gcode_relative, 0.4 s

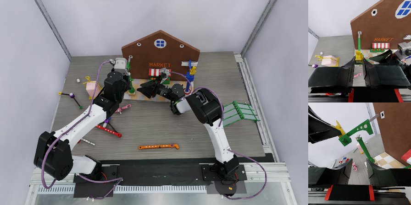R 417 87 132, 38 89 24, 84 -23 -48, 46. L 407 157 239, 96 -8 -25, -8 -100 0, 22. Camera -162 7 966, 50 1 -87, -1 -100 -2

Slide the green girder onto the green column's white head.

T1 G91 G1 X0.5 Y-0.4 Z0.3
T2 G91 G1 X-0.4 Y-0.1 Z0.3 A0.0 B-0.2 C0.0 S0.0
